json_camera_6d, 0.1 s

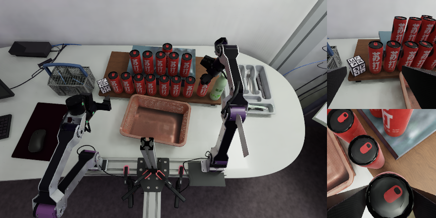R 222 -152 914, -19 31 93, 67 -65 36, 55. L -301 -62 817, 12 -59 80, 99 11 -6, 88. Camera 940, 0 -47 -88
{"right": {"position": [0.222, -0.152, 0.914], "rotation": [-0.720, -0.689, 0.083, 0.666, -0.653, 0.360], "gripper": 0.055}, "left": {"position": [-0.301, -0.062, 0.817], "rotation": [0.054, -0.797, -0.602, 0.991, 0.115, -0.063], "gripper": 0.088}}

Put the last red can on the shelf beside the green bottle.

{"right": {"position": [0.222, -0.152, 0.914], "rotation": [-0.719, -0.690, 0.083, 0.667, -0.652, 0.361], "gripper": 0.014}, "left": {"position": [-0.309, -0.061, 0.815], "rotation": [0.050, -0.797, -0.602, 0.993, 0.105, -0.056], "gripper": 0.088}}
